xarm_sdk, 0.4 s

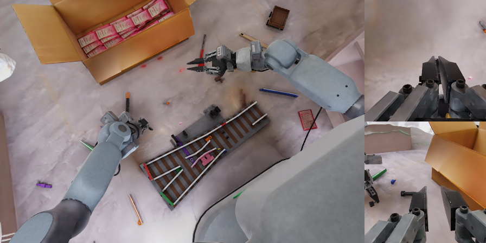R 480 -47 258, 54 79 -30, 83 -55 8, 18. L 432 185 69, 19 -34 -92, 17 -91 37, 5. Camera 151 199 1089, 21 -14 -97, -55 -84 0
right.set_servo_cartesian([479.7, -46.9, 258.5, 165.3, -72.2, 70.7])
right.set_gripper_position(150)
left.set_servo_cartesian([431.8, 185.5, 68.6, 158.1, -6.5, 13.4])
left.set_gripper_position(45)

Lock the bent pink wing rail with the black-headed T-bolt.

right.set_servo_cartesian([470.9, 9.5, 279.1, 160.1, -67.7, 86.3])
right.set_gripper_position(155)
left.set_servo_cartesian([426.4, 178.1, 79.8, 155.2, -2.3, 24.9])
left.set_gripper_position(0)
